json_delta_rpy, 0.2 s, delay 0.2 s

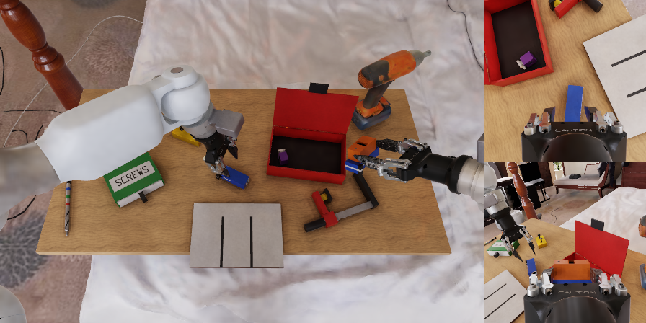R 559 -238 347, 54 69 -48, 72 -67 -17, 60. L 584 50 206, 6 -26 -96, -94 31 -14, 52. Camera 147 -7 987, 50 3 -87, 6 -100 -1

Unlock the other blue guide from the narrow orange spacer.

{"right": {"position": {"x": 7.7, "y": 24.9, "z": 1.6}, "rotation": {"roll": 7.2, "pitch": 2.6, "yaw": -2.4}, "grip": 0.47}, "left": {"position": {"x": -1.1, "y": 0.9, "z": 5.1}, "rotation": {"roll": -7.3, "pitch": -0.8, "yaw": 3.1}, "grip": 0.52}}
